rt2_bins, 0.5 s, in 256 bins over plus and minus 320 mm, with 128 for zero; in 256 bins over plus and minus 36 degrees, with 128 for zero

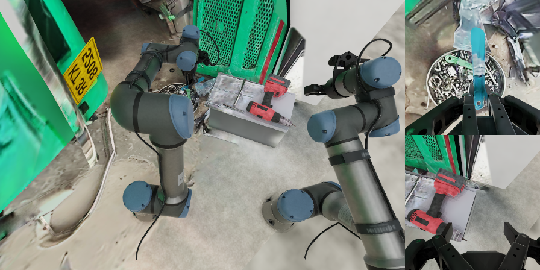R 378 -368 402, 47 -1 -88, -1 -100 0, 88. L 602 157 149, -9 7 -99, -81 -59 3, 20. Camera -160 46 1068, 45 2 -89, 6 -100 0

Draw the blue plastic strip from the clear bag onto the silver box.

0 128 128 128 128 128 128 0 111 99 167 135 134 175 255
